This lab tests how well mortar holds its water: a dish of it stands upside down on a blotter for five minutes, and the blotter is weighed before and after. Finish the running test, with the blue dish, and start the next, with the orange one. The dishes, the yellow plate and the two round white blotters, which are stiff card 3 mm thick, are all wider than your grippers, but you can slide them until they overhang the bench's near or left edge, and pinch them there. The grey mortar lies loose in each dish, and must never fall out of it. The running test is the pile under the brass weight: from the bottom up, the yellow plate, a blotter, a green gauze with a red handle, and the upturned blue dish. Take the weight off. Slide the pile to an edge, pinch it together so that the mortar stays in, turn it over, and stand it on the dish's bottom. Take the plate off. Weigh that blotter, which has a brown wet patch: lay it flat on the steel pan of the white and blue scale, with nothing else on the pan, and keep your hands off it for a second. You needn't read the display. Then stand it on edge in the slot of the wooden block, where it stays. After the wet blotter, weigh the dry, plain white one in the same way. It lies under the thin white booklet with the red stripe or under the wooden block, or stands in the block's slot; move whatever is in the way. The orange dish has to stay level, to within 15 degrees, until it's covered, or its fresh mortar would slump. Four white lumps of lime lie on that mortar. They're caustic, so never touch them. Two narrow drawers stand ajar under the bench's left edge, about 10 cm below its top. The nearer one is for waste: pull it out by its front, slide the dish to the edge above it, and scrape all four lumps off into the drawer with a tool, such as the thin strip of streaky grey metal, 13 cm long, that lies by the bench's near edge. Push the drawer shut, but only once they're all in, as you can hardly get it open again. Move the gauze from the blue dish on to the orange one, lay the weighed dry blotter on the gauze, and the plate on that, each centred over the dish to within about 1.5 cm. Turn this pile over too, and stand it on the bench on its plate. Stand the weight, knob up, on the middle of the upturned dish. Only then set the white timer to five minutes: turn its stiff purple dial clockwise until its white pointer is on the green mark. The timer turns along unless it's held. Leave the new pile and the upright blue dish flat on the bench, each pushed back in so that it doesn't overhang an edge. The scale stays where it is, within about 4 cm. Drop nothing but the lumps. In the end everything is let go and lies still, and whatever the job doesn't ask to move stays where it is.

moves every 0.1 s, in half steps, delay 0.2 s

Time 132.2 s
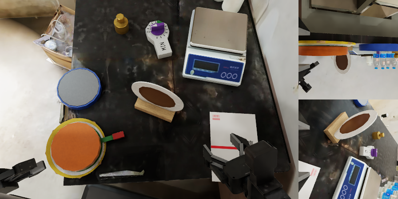C570 R547653274470558576593500536069e549634154 L424678262589500545500400500050e355596230

L500494500553500527500
L500498500577498540500
L499500503594498546500
L496502501599496549500
L496502508599496549500
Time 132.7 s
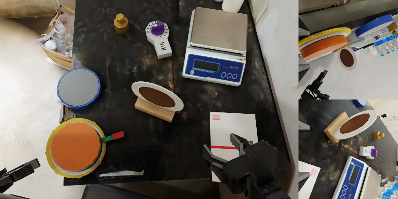C570 R547653274470558576593500536069e549634154 L424675261590500543525417449050e356599224

L495500510591496545500
L494500513584496542500
L494500513565496531500
L493500515547496523500
L500502517517500528500
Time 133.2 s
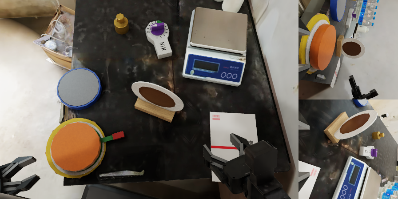C570 R547653274470558576593500536069e549634154 L424676261590501544544492411050e361608209

L506506521494500534500
L510502515484504538500e448402526
L514500510482506537500e452396543
L514498510482506539500
L517500506480506539500
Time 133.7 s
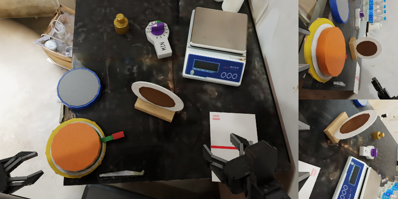C570 R547653274470558576593500536070e549634154 L426678265586529543544500410050e357598211

L520500501482506532500
L516498503484504527500
L508496505493502515500
L507492506
hold
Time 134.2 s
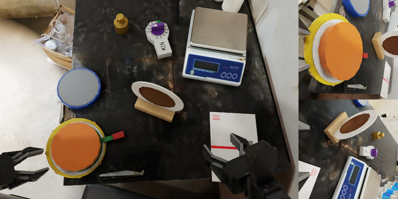C570 R547653274470558576593500536070e549634154 L429679266575556534541500409050e352581219

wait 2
L506496504
L513496506
L516494509
L517494511
L519494512
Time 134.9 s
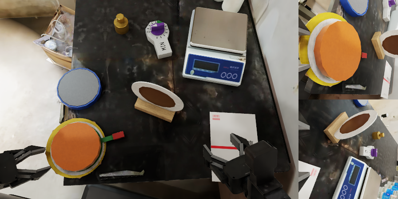C570 R547653274470558576593500536070e549634154 L431679267575557533541500409050e352580220

L522496513
L522496513
L521498511
L521498511
L521498511
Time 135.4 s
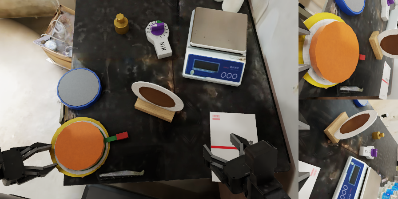C570 R547653274470558576593500536070e549634154 L435679269575557534541500409050e352581223

L521498511
L521498511
L523498511
L521498511
L521498511
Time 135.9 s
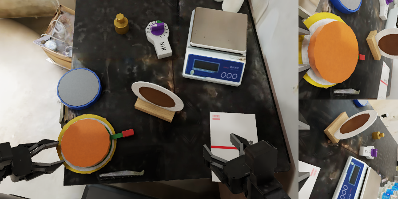C570 R547653274470558576593500536070e549634154 L440678271575557534541500409051e352583228

L521500511
L521498511
L521498509
L521498509
L523498511
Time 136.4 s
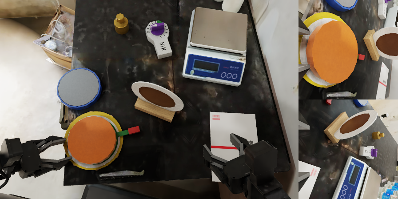C570 R547653274470558576593500536070e549634154 L445678274575557534541500409051e353584234

L521500511
L521500509500500500495
L513500506500500500495
L505500502
hold
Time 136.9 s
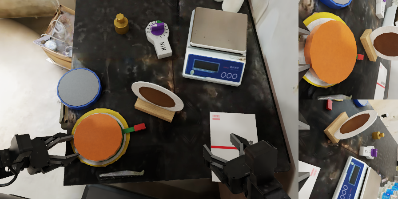C570 R547653274470558576593500536070e549634154 L450678276575556534541500409048e354585241

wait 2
L485492493508500480500
L472488489517500464500
L468504482511500477500
L468502484507504478500
L460488500512502468500
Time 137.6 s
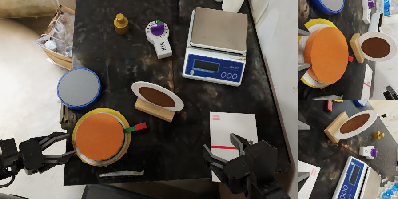C570 R547653274470558576593500536070e549634154 L447676275583540538542501409047e358588251

L444496544508502482524
L432502583499502498524
L435492618501500502517
L446492625503500501505
L484504617501500504500
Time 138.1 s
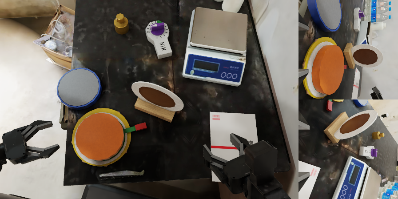C570 R547653274470558576593500536070e549634154 L431674293588527539541499409069e365592264

L515518610500498506500
L529516583500500504500
L525512561500500504500e518506521
L514506531e504502505
L507496512
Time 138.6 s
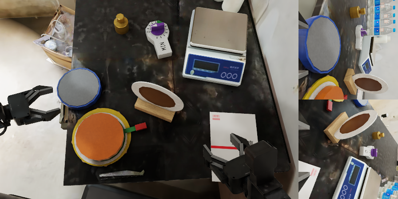C570 R547653274470558576593500536070e549634154 L433678314586532540542500409070e370592272

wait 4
L505498502
L510498505
L516496509
L519494512
L530494517
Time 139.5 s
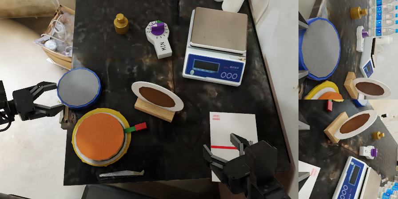C570 R547653274470558576593500536070e549634154 L436678316586532540542500409070e372592273

L537496520
L543496525
L543496525
L543496523
L539494520
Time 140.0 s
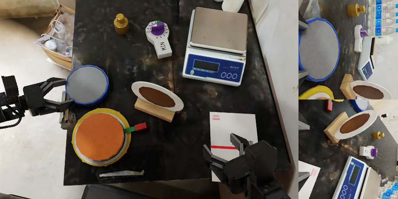C570 R547653274470558576593500536070e549634154 L445678321586532540543500410070e375592277

L524496513
L511496507
L501498504
L501498504
L501498504
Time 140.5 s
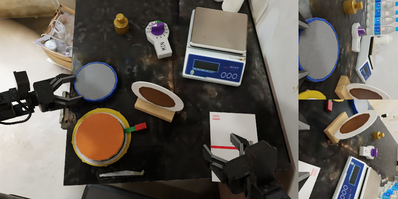C570 R547653274470558576593500536070e549634154 L449677323586532540543500409070e375591277

L501498504
L501498504
L501498504
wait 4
L474478488502500495500
L447458477505500490500
L461434493502496493500
L497414516500492500500
L542430568499480503486
L562470605495468504486
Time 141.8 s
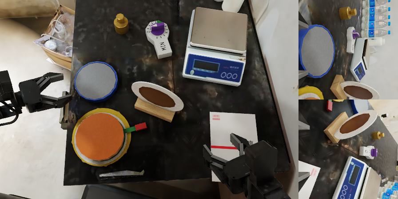C570 R547653274470558576593500536070e549634154 L443666322586529543545500410070e373587275

L580492613492466507489
L582498612491466510500
L584498612492466507500e568500558
L584498612492466507500e578508554
L576504602492468507500
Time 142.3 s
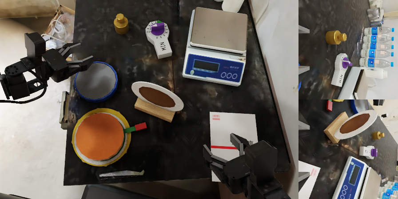C570 R547653274470558576593500536070e549634154 L461663355562539568575499433057e384580286

L572500597494472507500
L552504572494478507500
L541504553495484504500
L519506527499492503500
L507504506
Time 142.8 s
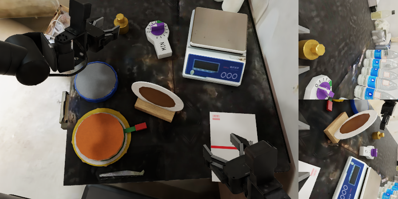C570 R547653274470558576593500536070e549634154 L474663374544546577587500451057e399581295

L497508497
L497506497
L497506497
L499506496
L499506496
L497506497
L499506496
L499506496
L499506496
L499506496
L499506496
L497504499
hold
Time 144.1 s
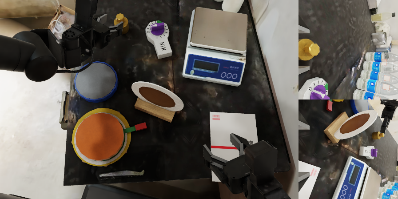C570 R547653274470558576593500536070e549634154 L475663375543546578587500451057e403582296

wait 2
L512514521
L525528544
L531530548
L524526542
L513514523
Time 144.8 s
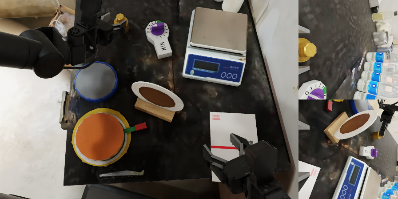C570 R547653274470558576593500536070e549634154 L479668383543546578587500451057e408586297

L505504507
L501500502500500500460
L503500501500500500460
L502500499499500498460
L502502499497500499473
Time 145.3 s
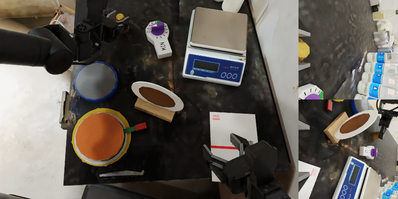C570 R547653274470558576593500536070e549634154 L480669385543546578587501451027e412589298

L500502500498500501475
L500502500500500500475
L499500498500500500475
L499474498
L499448498
L502432506
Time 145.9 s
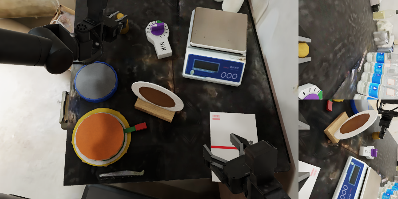C570 R547653274470558576593500536070e549634154 L480668383543548577587500451026e411586298

L506422515506500498490
L506444515506500498490
L504466511
L503480509
L503480509
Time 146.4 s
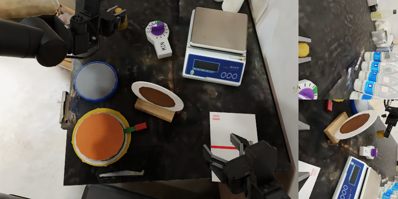C570 R547653274470558576593500536070e549634154 L480661383543548576587500451026e408581298

L504478511
L504478511
L504478511
L502478512
L502478512
L503482509
L503482508
L503482508
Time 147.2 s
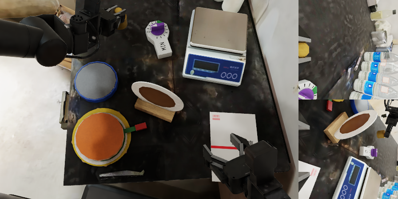C570 R547653274470558576593500536070e549634154 L480660384543548577587500451026e408580298

L503486508
L504490505
L504490505
L504490505
L504490505
L503490503
L503492503
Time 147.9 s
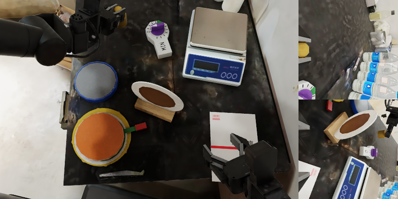C570 R547653274470558576593500536070e549634154 L480659384543547577587501451026e407580298

L503494501
L501494502
L501496502
L503496501
L501496502
L501496502
L501496502
L501496502
L501496502
L501496502
L498496465
L493494430500504500490
L489502389497510499490
L482502372498510501490
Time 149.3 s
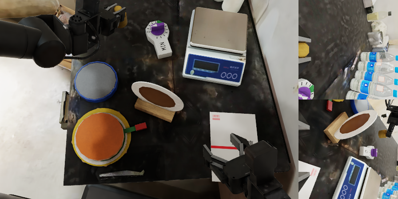C570 R547653274470558576593500536070e549634154 L480657378544546577587501450026e404579296

L482502364498508501490
L485500361497508499490e434500467
L485500361497510499490e436506464
L483504361496510500490
L482506359496510501490
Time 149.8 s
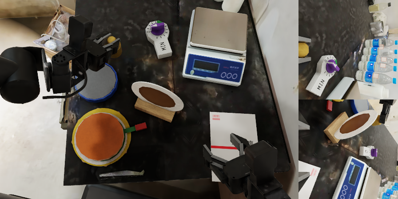C570 R547653274470558576593500536070e549634154 L476655342551545573582501442026e388576289

L484502359496508501490
L486502358496508500490
L486502358496510500490
L483506357494510502490e458526460
L481508358494510502490e460530461
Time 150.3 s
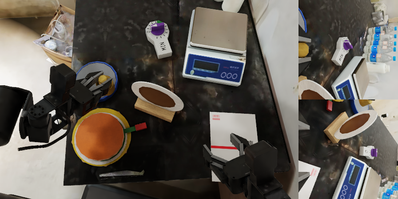C570 R547653274470558576593500536070e549634154 L473654313556544570578501437026e378579282

L484506376494508500490
L488508392494506500490
L491518429496504501490
L496530455494504502490
L498538477
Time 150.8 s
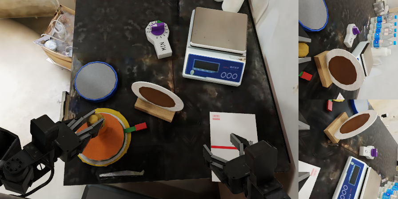C570 R547653274470558576593500536070e549634154 L469654287561544566573501432026e373584276

L501536487
L500524489
L500510489
L502504489498500501535
L500504489498500501535
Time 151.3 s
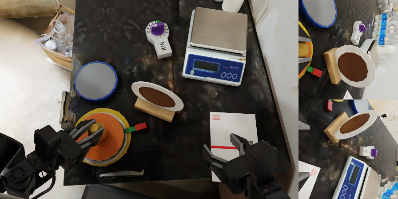C570 R547653274470558576593500536070e549634154 L469660286561545565573501432026e375588277

L500506487496502501530
L495512487497502503512
L493512488
L493512488
L493512488
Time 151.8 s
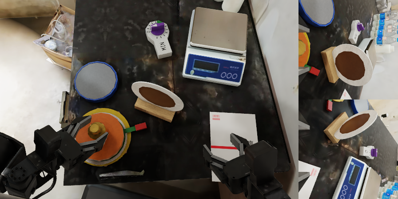C570 R547653274470558576593500536070e549634154 L470659286562544566573500431059e375589278

L493512488
L493512488
L493512488
L493512488
L497510491
L498506494
L499504496
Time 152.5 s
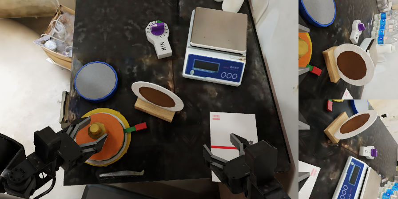C570 R547653274470558576593500536070e550635156 L469660285561545565573500432060e374587277

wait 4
R499496532500502500500 L495466493
R499490566500504500500 L492428490
R497480606502506499500 L492420520484486487479
R494474628502506499500 L493434550469474473479
R491468638504504499500 L494456581458462462484
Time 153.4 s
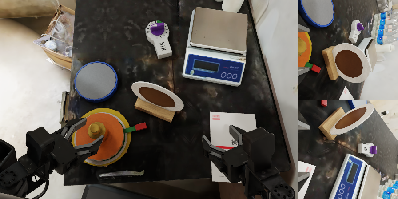C570 R547653285473560576594501533070e553640169 L468651284560548564575494434054e369583273

R494468639504506499500 L494474600449454455495
R488476635502506499500 L497480608446454452500
R482480630502506499500 L498478610448454451500
R465494619499504498500 L501474613448452451500
R452506612496502500500 L503474616445450450500
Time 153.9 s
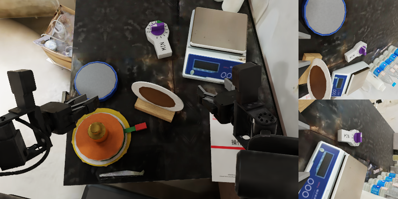C570 R545648318478559578596500527070e555645206 L466647305556558560580443481038e365577267

R431524600493500498500 L519480621443446451500
R420532594492500496500 L535486628441442451500
R407540588490498497500 L566504633439438456500e577532587
R407538588491498499500e470462579 L592514639438434459500e592616581
R424550571489498498500e500460568 L617524636438434459500e617680570
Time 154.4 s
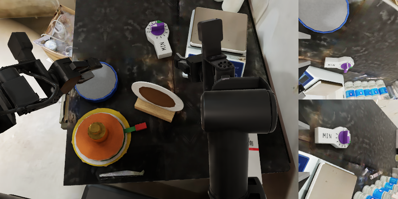C570 R526656345480565573597500526070e546640231 L470647331551566555553425540038e374581276

R454558555487500494500 L627544634429426458500e654710560
R476560528488500496500 L634554644421418455500e694708552
R489554510490498497500 L636564644415414450500e728684539
R498532501e520492508 L622570628416418452500e736636526
R498510501e525492505 L602566603428432461500e721568514
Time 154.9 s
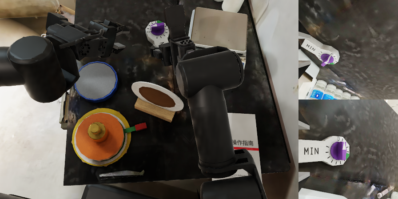C570 R517669354481572567596500526070e545634241 L495653359543576548509443582038e403600288

R508498504 L570546574453454477500e667514507
L548522555474470486500
L522502530489484493500
Re511496502 L507494512497494497500
Re511496502 L500496504
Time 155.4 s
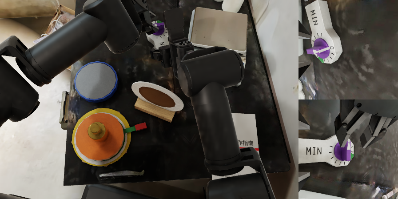C570 R518670354482572567596500527070e547633242 L509662373543583536476472593038e435611291

L501496504
L503494503
L501494502
L501494502
L501494502
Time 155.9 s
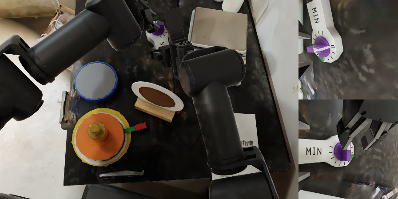C570 R517670354482572567596500527070e548633242 L508662373543583536475473593038e437610291

L499496503
L499496503
L499496503
L499496503
L501496502
L501496502
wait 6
R498518507
R497538514
R498546511
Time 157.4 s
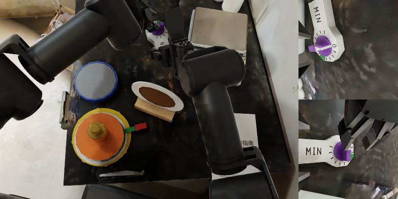C570 R517671355482572567596500526070e548632242 L508661374543582536475472593038e437610291

R495542510
R498524507e512492508
R498508501e515492505
R505498502499502498460
R500500500500500500460
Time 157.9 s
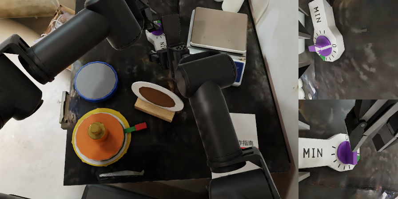C570 R517678357482572567596500527070e548632243 L508661374543583536475472593038e437610291

R497500499500500500460
R498500501500500500460
R498500501500500500460
R497500499500500500460
hold
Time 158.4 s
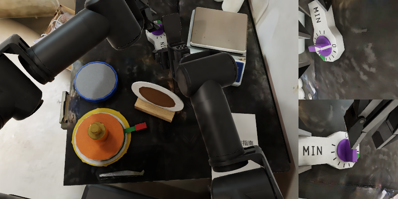C570 R517678357482572567597499526048e549631244 L508661374543582536475472593038e438610291

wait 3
L507522506
L512546510
L515550512
L515544512e552506485
L509524507e538506486
L506516493
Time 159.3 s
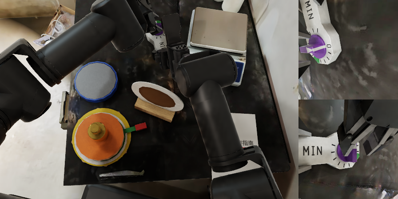C570 R517678357482572567597499526048e549631244 L511668377543582538475470592038e442610290

L499508496497500499473
L499504498498500501473
L499504498498500501481
L500500500500500500495
hold
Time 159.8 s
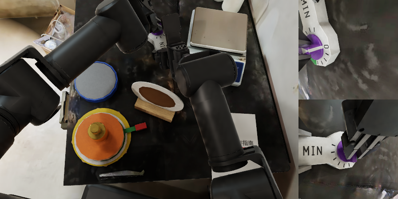C570 R517678357482572567597499526048e549631244 L512670376543583536474473593016e446611289

hold
hold
L498500501502500499506
hold
hold
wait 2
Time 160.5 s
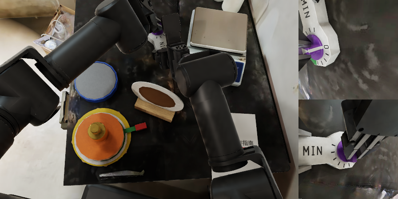C570 R517678357482572567597499526048e549631244 L512670376544582536474473593016e445611289

L500502500508518510500
L500500500515536518500
L497500499519544523507
L496500500520548525500
L496500501522548524500
L494500502522548524500e483496506
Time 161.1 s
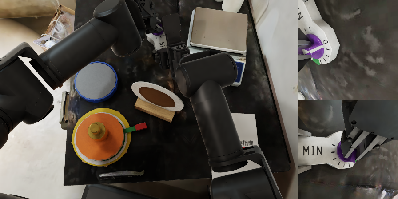C570 R517678357482572567597499526048e549631244 L512670376543584534507460591017e442610290

L492502503524548523500e485494506
L493502505523546521500
L494502507523546521500
L492502507523546521500
L490500508525546521500
